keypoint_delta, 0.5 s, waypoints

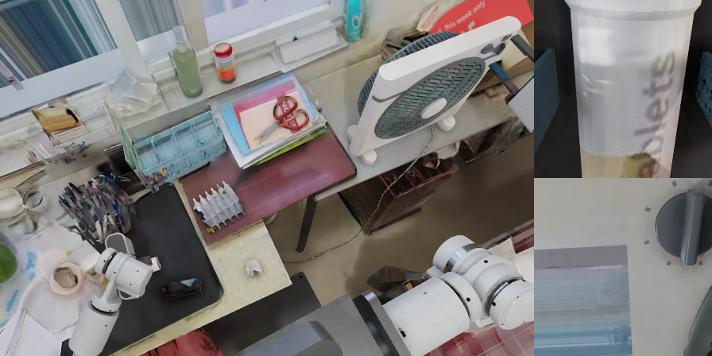R 571 796 665, -45 0 89, -5 100 -2, 85. L -369 1190 230, -9 99 13, 35 16 -92, 49. Camera 1217, 0 92 40, 100 0 0

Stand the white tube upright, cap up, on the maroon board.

R500500500500505500500496500 L568508528435485466432486475
